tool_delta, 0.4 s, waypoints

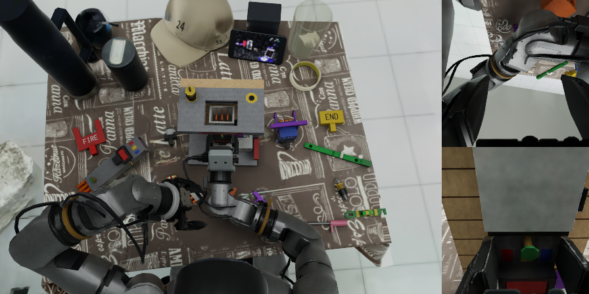R -11 753 259, 3 3 100, 100 0 -3, 44. L -52 663 67, 57 82 -3, -14 13 98, 61. Camera 873, -2 96 27, 100 2 0

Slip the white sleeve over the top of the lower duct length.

R491500499500500499456 L500500500501500499499
